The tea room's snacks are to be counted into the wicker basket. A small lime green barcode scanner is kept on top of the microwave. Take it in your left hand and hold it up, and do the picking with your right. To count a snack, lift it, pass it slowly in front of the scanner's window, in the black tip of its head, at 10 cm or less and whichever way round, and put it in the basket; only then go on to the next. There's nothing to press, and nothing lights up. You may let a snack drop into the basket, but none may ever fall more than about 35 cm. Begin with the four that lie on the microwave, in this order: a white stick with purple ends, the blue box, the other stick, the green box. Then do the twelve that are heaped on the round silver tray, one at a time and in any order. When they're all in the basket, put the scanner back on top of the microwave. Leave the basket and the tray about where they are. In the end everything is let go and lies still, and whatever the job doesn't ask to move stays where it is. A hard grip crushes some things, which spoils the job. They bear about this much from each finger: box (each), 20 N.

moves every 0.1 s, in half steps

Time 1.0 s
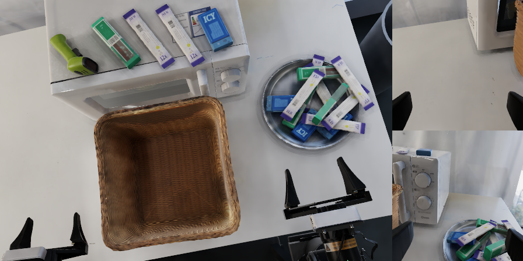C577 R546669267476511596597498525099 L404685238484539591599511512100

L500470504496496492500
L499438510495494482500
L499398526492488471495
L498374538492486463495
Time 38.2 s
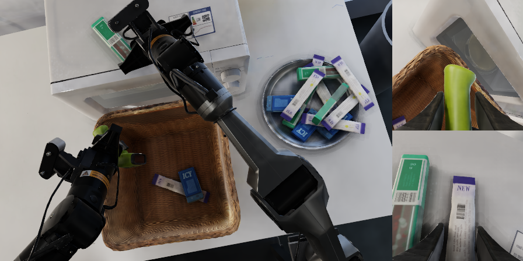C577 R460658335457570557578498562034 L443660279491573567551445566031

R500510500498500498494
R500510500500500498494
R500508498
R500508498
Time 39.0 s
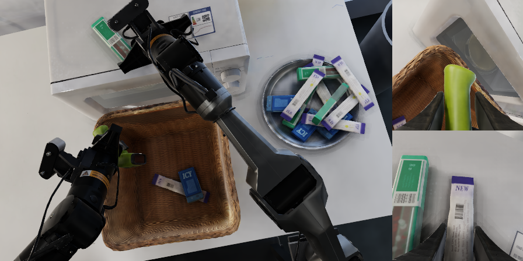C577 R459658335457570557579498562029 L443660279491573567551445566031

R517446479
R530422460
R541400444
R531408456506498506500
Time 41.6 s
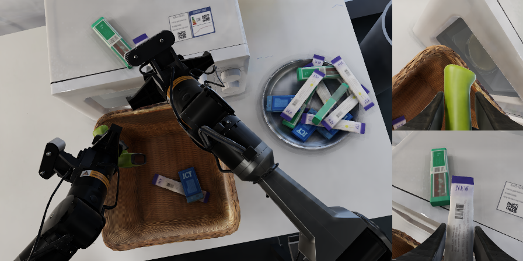C577 R470645310453565560583510554029 L443660279491573567551445566031

R526516423497518520500
R526516423497520520500
R524516423497520520500
R524516423497520520500
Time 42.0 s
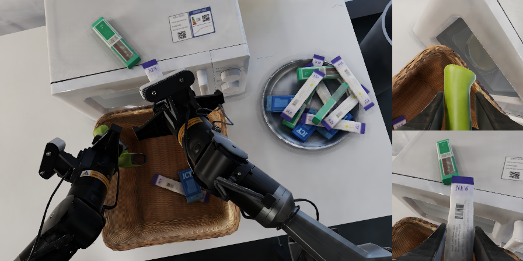C577 R474646296451560563586522545029 L443660279491573567551445566031

R524516423499518520500
R524516423499518518500
R510514424499520520500
R498510424497522522500
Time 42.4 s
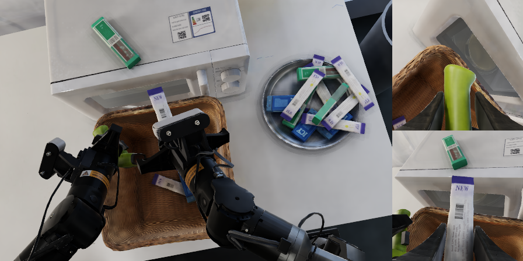C577 R475647282449554567586534538029 L443660279491573567551445566031

R496512438497522518500
R504512458497518510500
R510512472502512502500
R515512481502510496500
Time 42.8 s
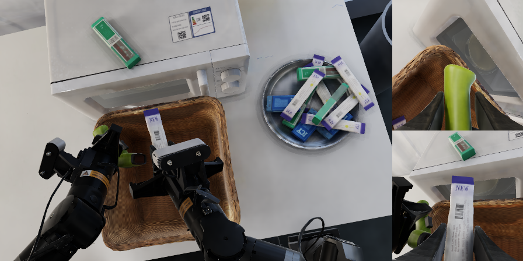C577 R473647273448551568584543532029 L443660279491573567551445566031

R515512481502508494500
R513512481502506492500
R513512481502506492500
R515512481502506492500
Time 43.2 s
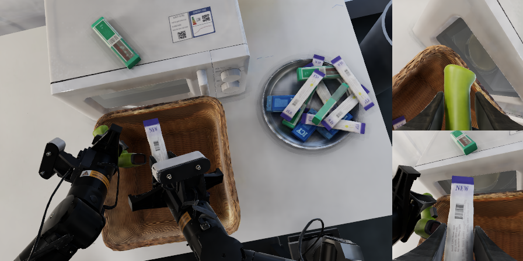C577 R473647268448551568584544532029 L443660279491573567551445566031

R515510481504508494500
R519516485504508494500
R521524487504506494500
R533544490504506492500
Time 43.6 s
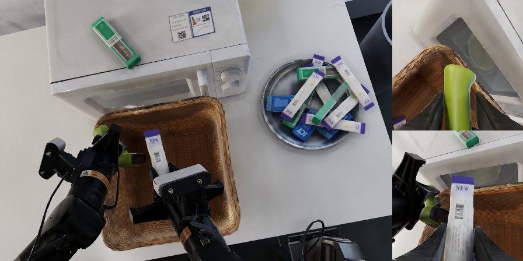C577 R473648262447551568584544532029 L443660279491573567551445566031

R541562490504506492500
R534550498504508494516
R522528505504508494516
R512510509506506496510
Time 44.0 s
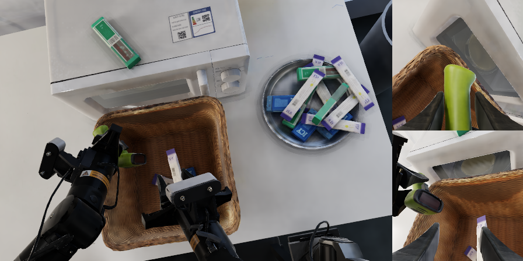C577 R476654260448552568584544531044 L443660279491573567551445566031

R511506511506504494500
R513508511506504494500
R513508511504504492500
R508498537507500488518
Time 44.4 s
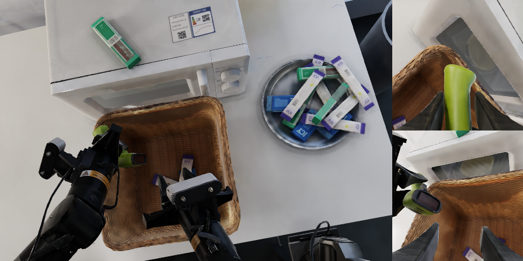C577 R477655261449551569585542531049 L443660279491573567551445566031

R500488564507494484518
R494482572507488484509
R484478571505482486500
R478480573503480484500
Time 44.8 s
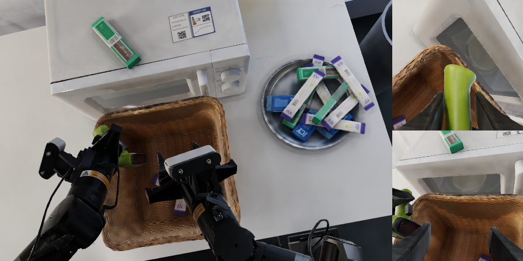C577 R479651272452552570587534535061 L443660279491573567551445566031

R478484569503482486500
R478482571503482486500
R478482575503480486500
R478480571503482488500
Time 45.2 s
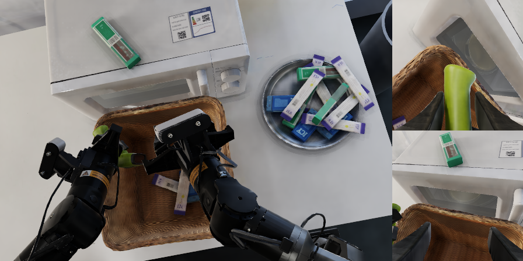C577 R478648284451555568587525543061 L443660279491573567551445566031

R476478573505480488500
R474478577505480488500
R474478575505482488500
R464480574505482488500
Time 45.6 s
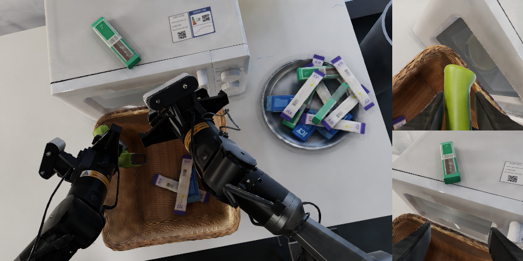C577 R475645297450558564584516551062 L443660279491573567551445566031

R456482574505482486500
R458486568505482486500
R450490561505484486500
R449494551505486488500
